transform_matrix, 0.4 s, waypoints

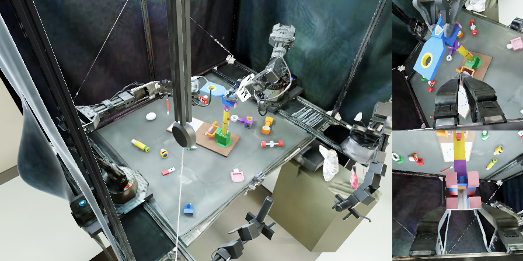R -65 -46 295, 68 23 -70, -31 95 1, 36. L -20 71 292, -24 -78 -59, -67 57 -48, 0. Camera -682 661 1017, 54 -46 -71, -66 -75 0
right matrix: -0.667 -0.306 0.680 -0.065 -0.207 0.952 0.226 -0.046 -0.716 0.010 -0.698 0.295; gripper: 0.036
left matrix: -0.705 -0.669 -0.235 -0.020 -0.278 0.566 -0.776 0.071 0.652 -0.482 -0.585 0.292; gripper: 0.000

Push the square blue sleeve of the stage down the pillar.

right matrix: -0.667 -0.318 0.674 -0.066 -0.223 0.948 0.226 -0.047 -0.711 0.001 -0.703 0.282; gripper: 0.000
left matrix: -0.703 -0.671 -0.235 -0.020 -0.282 0.567 -0.774 0.071 0.653 -0.478 -0.588 0.292
